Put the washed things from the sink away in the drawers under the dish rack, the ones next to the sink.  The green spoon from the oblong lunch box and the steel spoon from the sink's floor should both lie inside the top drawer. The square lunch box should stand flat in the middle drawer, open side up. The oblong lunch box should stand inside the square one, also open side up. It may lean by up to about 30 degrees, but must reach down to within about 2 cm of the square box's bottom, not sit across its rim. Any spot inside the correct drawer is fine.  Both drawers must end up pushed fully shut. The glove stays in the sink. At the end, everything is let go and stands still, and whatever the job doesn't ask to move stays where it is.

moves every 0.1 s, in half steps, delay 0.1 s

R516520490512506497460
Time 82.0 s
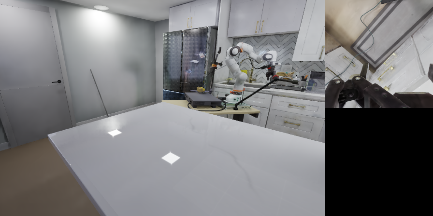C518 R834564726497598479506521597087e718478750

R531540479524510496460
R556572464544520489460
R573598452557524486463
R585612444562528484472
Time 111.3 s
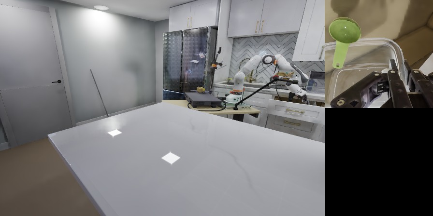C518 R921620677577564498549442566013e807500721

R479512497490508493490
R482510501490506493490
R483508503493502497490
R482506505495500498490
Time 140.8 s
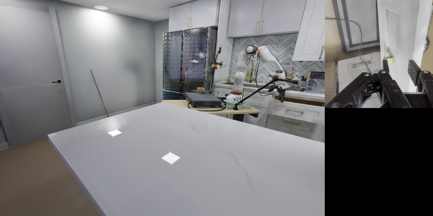C518 R841616669537592511568465565034e771475732

R530572487521490483500
R542550499519494482500
R549534509517496481500
R559526525517498481500
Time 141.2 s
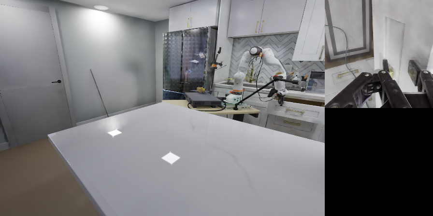C518 R844624671544587522561453564034e778479725

R573522547523498480500
R599518576530498474500
R619518596533498471500
R634514612535498467500
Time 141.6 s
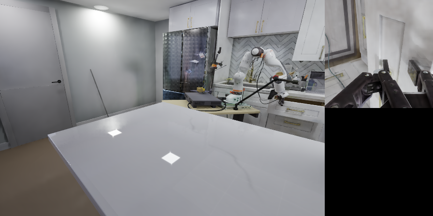C518 R853625680553578532554439558034e781482722

R641512619536500468500
R641508619533500471500
R638508618530500474500
R623510602524500480500
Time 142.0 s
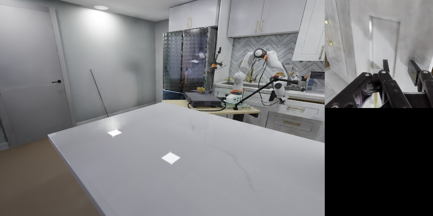C518 R871625699564562545542423547034e787485720

R611512590520502485500
R591514570513502491500
R575516556510502493500
R559516540508502497500
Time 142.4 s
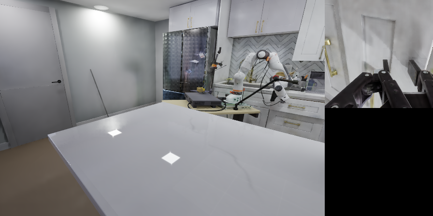C518 R884624712568554550536416541034e792488721

R548518529505504498500
R540518518504504500500
R535520514
R528520506
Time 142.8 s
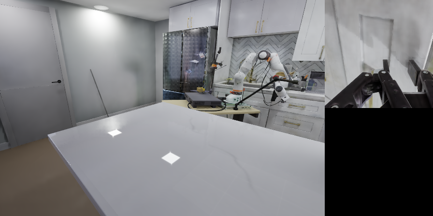C518 R888624717569552551535415540034e794489722

R523520502
R519520498
R517520497
R517520497
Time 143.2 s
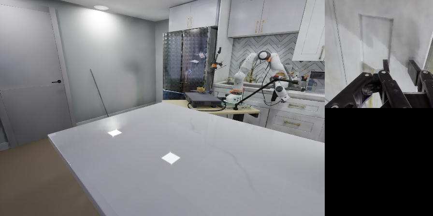C518 R889624717569551551534415539034e795489722

R514520498
R513516501
R509514504
R506510505
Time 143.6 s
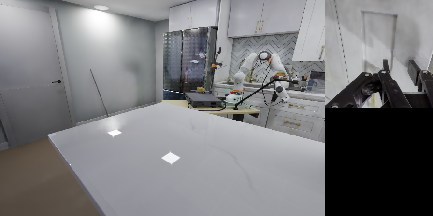C518 R890625716569552550536415539034e796490721

R506506507
R506504507
R505502509
R505502509
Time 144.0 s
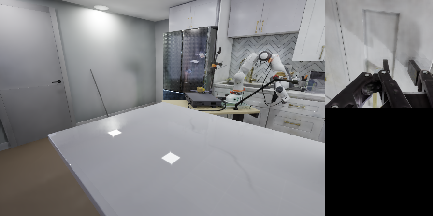C518 R891626716569552550536415539034e797491720

R505502509
R505502509
R505502509
R505502509
R505502509
R505502509
R490504489
R475504469
R462526443503500499500
R449546419
R455588411503498497500
R467624413506498496500
R490656431506496496500
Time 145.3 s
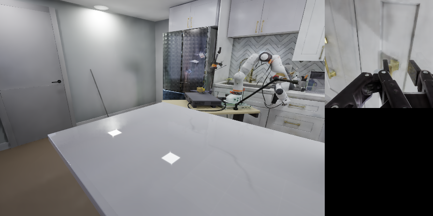C518 R886634706571551549536415538034e800498713

R508676449506496496500
R522682462504496495500
R532678468504496495500
R537662471502498495500
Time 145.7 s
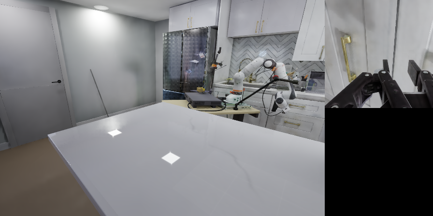C518 R889658702570549551534413536034e808517703

R540646474
R540626481502500496500
R539612487
R535596490502500496500
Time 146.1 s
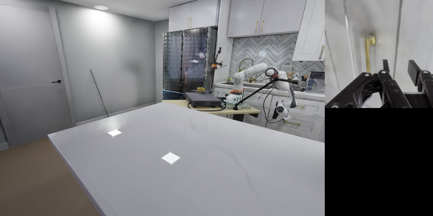C518 R896677701571547552533412534034e814537699

R534584493
R528572495
R525564498
R521552498
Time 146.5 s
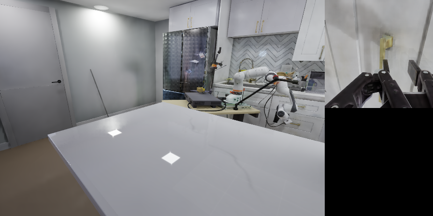C518 R901686703572545553530411534034e816548699

R516544499
R509534495
R500500500500500500500
R500500500
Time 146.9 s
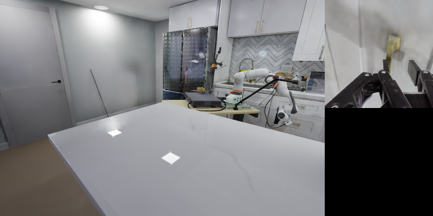C518 R905690704573544553529411534034e817553700

R494498499
R493496497
R493496497
R491504496
R488510492500500504500
R490516493
R493522492499500506500
R493522492499500506500
R490522493499500506500
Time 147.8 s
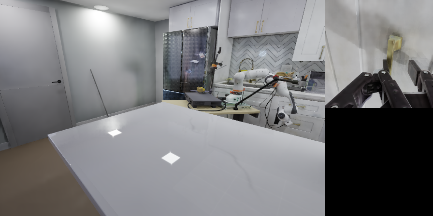C518 R906691704573544553529410534034e817555701

R488520492499500506500
R487518494499500506500
R487516494499500506500
R487514494499500506500
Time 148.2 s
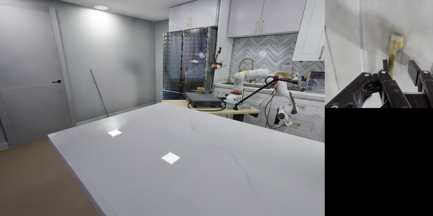C518 R906691704573544552530411534034e817555701

R487514494499498506500
R490510493
R491506496
R495504498
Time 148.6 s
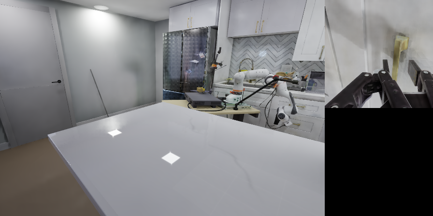C518 R905693703572545552532411534034e817556701

R496500500
hold
hold
hold
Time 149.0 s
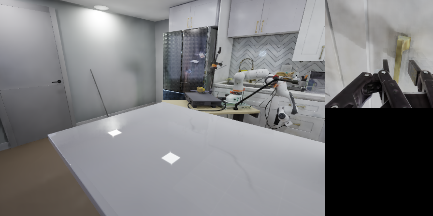C518 R904693703571546553532412534034e817556701

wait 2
R505500504
R508502506
R508502506
R506502505
R504502502
hold
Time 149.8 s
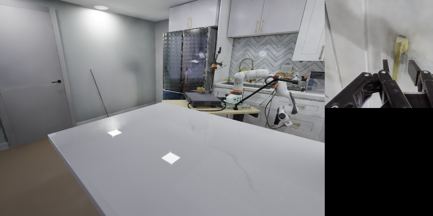C518 R905693704571546553532412534034e818556702

R501502498
R501502498
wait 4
R503500499500502500466
R503500499500502500466
R503498499500502500468
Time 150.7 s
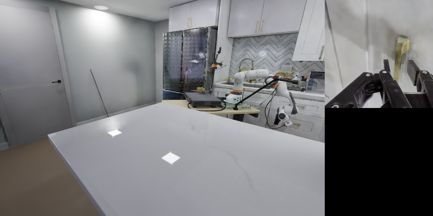C518 R905694704571546553532412535023e818556702

R503498499501502498477
R503498499501502498486
R503498499501502498490
R493498490500502500490
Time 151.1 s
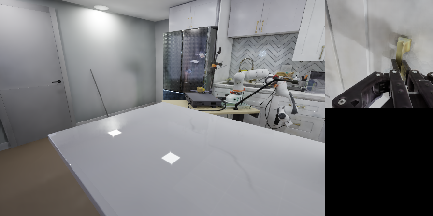C518 R905694704571547553532412535010e817556701

R485498480500502500490
R463498457497504501490
R441498436
R412498403494506504490
R385498375489506504490
R366498355486506507490
R356498344485506509490
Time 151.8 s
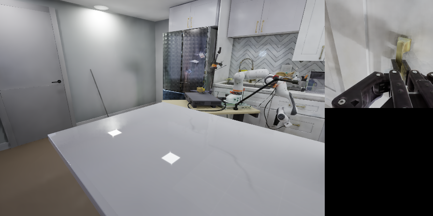C518 R896694695572546552532412534010e814555697

R354498343482506510490
R359500347482506510490
R366500355482506510490
R373500363482504510490
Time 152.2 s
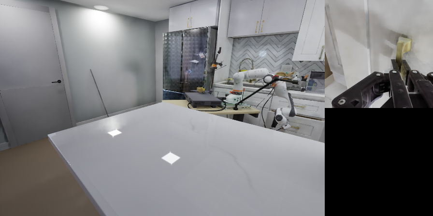C518 R878694675572550547535414537010e807552689

R378500367484504510490
R381500371484504510490
R389500381485502509490
R398500392486502507490
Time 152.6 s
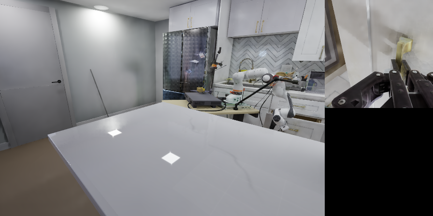C518 R863694659572555543539417540010e801551684

R417500412489500506490
R435500431491498505490
R456500451492496503490
R472500470495496502490
